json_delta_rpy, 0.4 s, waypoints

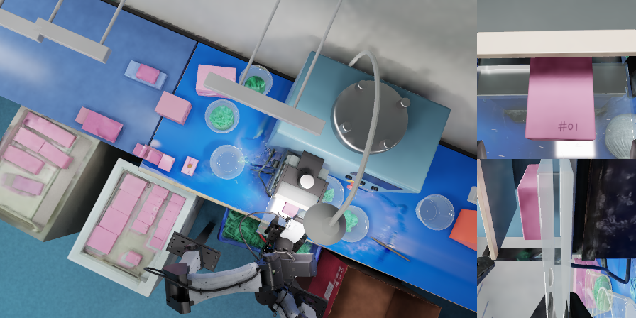R 198 -19 151, 99 12 -1, 0 -2 -100, 8. L 272 -25 220, 70 1 -71, 0 -100 -1, 74. Camera 307 173 1174, 9 4 -100, 40 -92 0

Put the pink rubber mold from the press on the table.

{"right": {"position": {"x": 0.1, "y": -0.2, "z": -0.1}, "rotation": {"roll": -0.1, "pitch": 0.4, "yaw": 0.2}, "grip": 0.00}, "left": {"position": {"x": 36.5, "y": -7.3, "z": -35.0}, "rotation": {"roll": -0.6, "pitch": -0.5, "yaw": -2.1}, "grip": 0.71}}
